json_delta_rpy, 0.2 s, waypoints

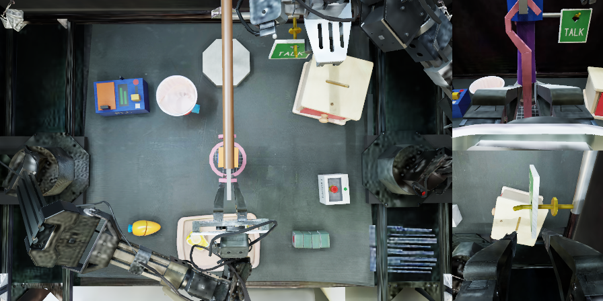R 236 -156 327, 0 -1 -100, 100 4 0, 27. L -18 -7 228, 99 2 -13, 2 -100 -2, 9. Camera 19 -3 861, 4 0 -100, 0 -100 0

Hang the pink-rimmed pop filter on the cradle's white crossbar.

{"right": {"position": {"x": 2.9, "y": -1.1, "z": 1.8}, "rotation": {"roll": 0.6, "pitch": -0.2, "yaw": -0.9}, "grip": 0.47}, "left": {"grip": 0.00}}
